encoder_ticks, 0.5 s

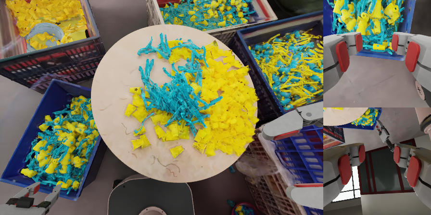R joints -31 83 -82 84 81 -128 -32, 369 -181 450, -13 85 -52, -98 -2 22, 68. L joints -57 -92 106 -102 22 55 -7, 272 453 -129, 31 6 -95, -25 -96 -14, 68. Camera 393 9 668, 27 -10 -96, -7 -99 9
1698,2996,1120,2999,2966,588,1687,68,1402,998,3258,887,2295,2671,1966,68

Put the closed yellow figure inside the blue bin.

done
